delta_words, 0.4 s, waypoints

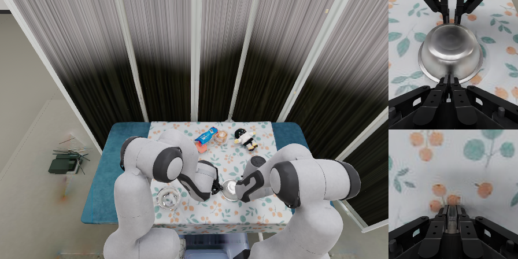R 306 1129 455, 3 100 1, -3 1 -100, 12. L 156 1122 459, 64 76 -1, 0 -1 -100, 1. Camera 1150, 0 78 62, 100 -1 0

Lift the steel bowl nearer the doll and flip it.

R left 6 up 6 near 4 tipaway 0 close 1 L right 13 up 3 near 2 cw 1 tipright 1 close 1
